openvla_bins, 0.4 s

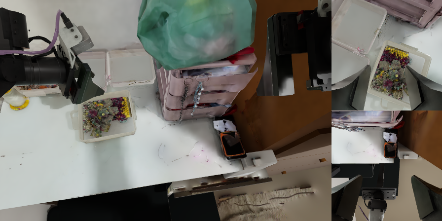R 200 -42 319, -13 -3 99, 99 -11 13, 87. L -183 -74 506, 68 -14 72, 55 75 -38, 60. Camera 564, 8 -47 -88

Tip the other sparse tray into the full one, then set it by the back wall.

128 128 128 128 128 128 255 128 128 128 128 128 128 177
